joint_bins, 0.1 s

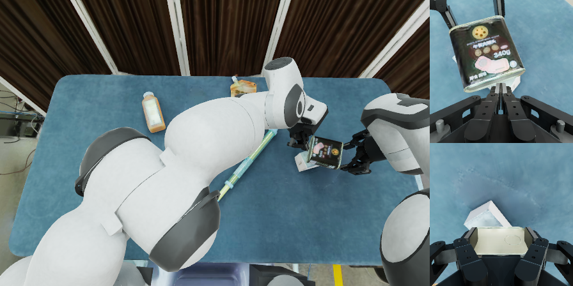R joints 1 11 -29 -138 34 137 5, 436 -428 109, 6 30 -95, -97 24 1, 65. L joints -41 43 -1 -87 -43 126 64, 470 -302 103, -32 -45 -83, -84 55 2, 1. Camera 154 -31 871, 37 3 -93, 7 -100 -1

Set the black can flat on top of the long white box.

128 129 129 128 129 129 127 195 128 129 128 128 128 128 129 0
